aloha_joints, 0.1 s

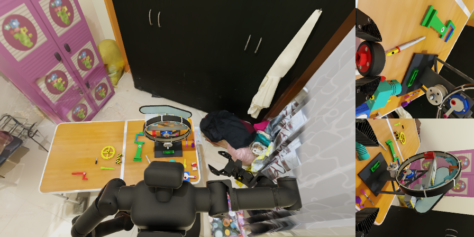R joints 2 -103 67 -114 -53 -57 7, 301 -275 327, 61 75 -27, 78 -63 0, 105. L joints 32 41 -49 -103 47 -36 23, 207 134 80, 84 -24 -49, 3 -87 49, 63. Camera -142 -42 1521, 52 -1 -85, 2 -100 2
[0.563, 0.722, -0.863, -1.800, 0.821, -0.625, 0.409, 0.60, 0.031, -1.801, 1.167, -1.985, -0.922, -0.988, 0.130, 1.00]

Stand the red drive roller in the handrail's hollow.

[0.452, 0.816, -0.834, -2.002, 0.919, -0.380, 0.536, 0.21, 0.031, -1.801, 1.167, -1.985, -0.922, -0.988, 0.130, 1.00]
